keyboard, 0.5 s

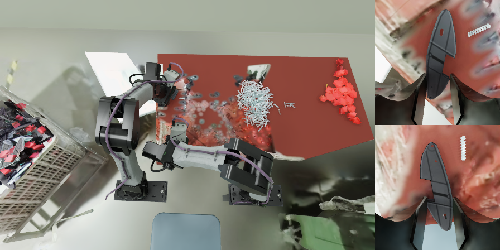R -49 834 204, 8 84 53, 99 -2 -12, 36. L -114 832 457, 30 86 41, 81 -1 -59, 33. Camera 854, -1 93 37, 100 1 0

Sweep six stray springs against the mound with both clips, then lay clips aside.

R> d1 x36 L> f1 x33
